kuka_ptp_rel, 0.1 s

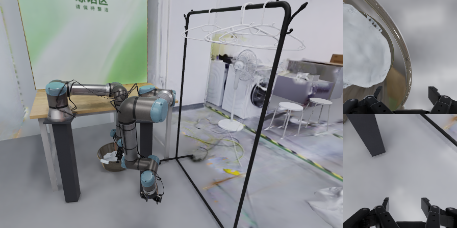R joints 252 -9 109 -168 -89 4, -367 -317 276, 35 -14 -93, -38 -93 0, 66. L joints 18 5 87 -159 -86 -171, 268 -37 164, -6 40 -92, -99 -15 0, 88. Camera -1361 -212 1304, 91 -18 -38, -16 -98 6

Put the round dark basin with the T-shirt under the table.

L: PTP_REL {A1 -0.14, A2 -0.79, A3 0.71, A4 0.06, A5 -0.05, A6 -0.14}
